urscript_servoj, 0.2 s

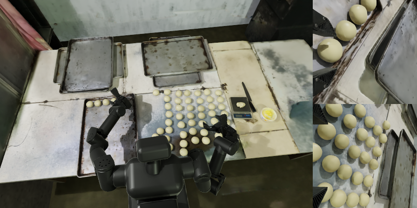R joints 13 -11 -46 -132 17 51 80, 378 -438 139, 76 31 -57, 38 -92 0, 108. L joints -53 27 -57 -70 93 9 76, 661 291 65, 56 49 -67, 66 -75 -1, 64. Camera -122 -14 1347, 48 -3 -88, -9 -100 -1
servoj([0.2309, -0.1996, -0.7996, -2.3121, 0.2960, 0.8924, 1.3921]) # right
rq_move(0) # right
servoj([-0.9322, 0.4676, -0.9917, -1.2278, 1.6285, 0.1586, 1.3350]) # left
rq_move(103) # left

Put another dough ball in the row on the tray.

servoj([-0.8769, 0.4977, -1.0073, -1.4537, 1.6397, 0.1743, 1.4298]) # left
rq_move(90) # left
